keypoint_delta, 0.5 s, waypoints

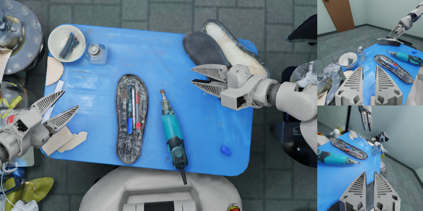R 100 1341 172, -74 62 27, -10 -50 86, 29. L -258 1320 96, 55 64 54, 70 1 -72, 49. Camera 1467, -1 100 7, 100 1 0

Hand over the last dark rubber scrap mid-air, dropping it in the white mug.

R501500501499501496498497504 L502500499504499497498500503
